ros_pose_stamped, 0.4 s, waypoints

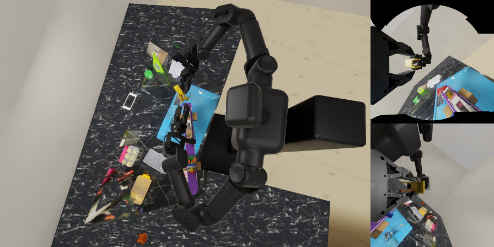R 341 -145 273, 1 98 18, 64 13 -76, 39. L 317 -71 268, 2 -99 -17, 63 14 -76, 54. Camera 245 211 1259, 4 -19 -98, -98 -21 0
right_pose: {position: {x: 0.3410, y: -0.1452, z: 0.2732}, orientation: {x: -0.605, y: -0.211, z: -0.264, w: 0.721}}
right_gripper: {position: 0.0388}
left_pose: {position: {x: 0.3170, y: -0.0707, z: 0.2682}, orientation: {x: 0.250, y: 0.722, z: -0.606, w: 0.223}}
left_gripper: {position: 0.0535}

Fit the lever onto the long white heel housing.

right_pose: {position: {x: 0.3408, y: -0.1438, z: 0.2736}, orientation: {x: -0.604, y: -0.211, z: -0.263, w: 0.722}}
right_gripper: {position: 0.0317}
left_pose: {position: {x: 0.3176, y: -0.1203, z: 0.2587}, orientation: {x: 0.253, y: 0.720, z: -0.605, w: 0.227}}
left_gripper: {position: 0.0540}
